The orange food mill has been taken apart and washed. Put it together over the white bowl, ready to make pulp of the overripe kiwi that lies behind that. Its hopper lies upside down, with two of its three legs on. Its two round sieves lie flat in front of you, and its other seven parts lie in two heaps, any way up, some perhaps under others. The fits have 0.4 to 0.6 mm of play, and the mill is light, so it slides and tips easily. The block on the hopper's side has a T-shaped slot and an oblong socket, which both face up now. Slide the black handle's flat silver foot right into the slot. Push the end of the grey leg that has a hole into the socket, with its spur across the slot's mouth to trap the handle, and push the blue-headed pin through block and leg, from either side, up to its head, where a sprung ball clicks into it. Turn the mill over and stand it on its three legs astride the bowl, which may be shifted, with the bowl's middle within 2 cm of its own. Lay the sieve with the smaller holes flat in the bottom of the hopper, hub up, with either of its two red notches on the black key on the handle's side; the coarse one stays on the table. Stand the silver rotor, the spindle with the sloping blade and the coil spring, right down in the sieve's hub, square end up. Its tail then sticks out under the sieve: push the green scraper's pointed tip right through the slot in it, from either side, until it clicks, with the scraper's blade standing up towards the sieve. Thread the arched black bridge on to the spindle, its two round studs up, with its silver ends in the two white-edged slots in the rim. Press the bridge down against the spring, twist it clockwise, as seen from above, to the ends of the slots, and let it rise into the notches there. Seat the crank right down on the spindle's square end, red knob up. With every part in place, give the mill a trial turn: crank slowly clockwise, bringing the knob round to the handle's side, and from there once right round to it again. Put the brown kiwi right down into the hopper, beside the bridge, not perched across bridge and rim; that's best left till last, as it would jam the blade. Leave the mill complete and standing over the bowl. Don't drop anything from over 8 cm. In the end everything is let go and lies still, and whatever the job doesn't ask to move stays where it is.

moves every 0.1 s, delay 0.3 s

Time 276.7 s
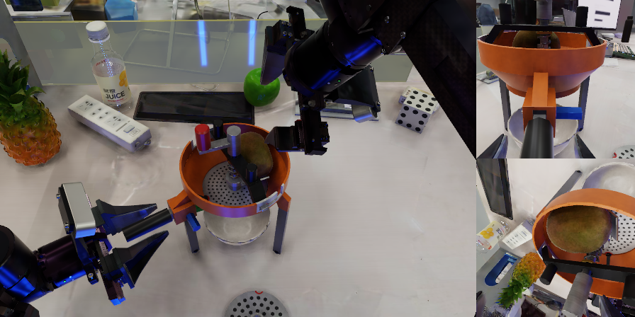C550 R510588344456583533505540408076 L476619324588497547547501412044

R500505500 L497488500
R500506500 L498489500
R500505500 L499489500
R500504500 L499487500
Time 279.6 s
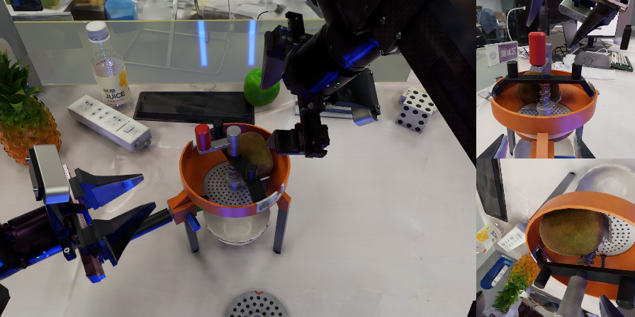C550 R510590343457584531506537407076 L475603323588497547547501412044

hold
hold
hold
hold
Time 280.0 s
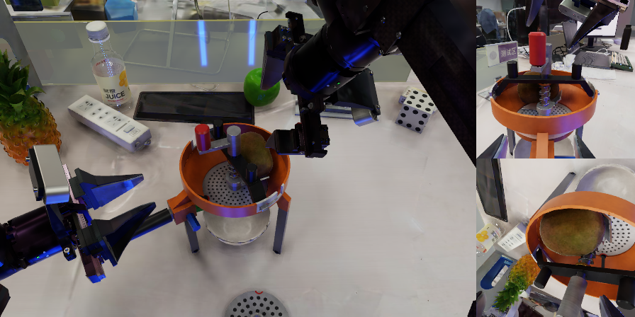C550 R510590343457584531506537407076 L475603323588497547547501412044

done
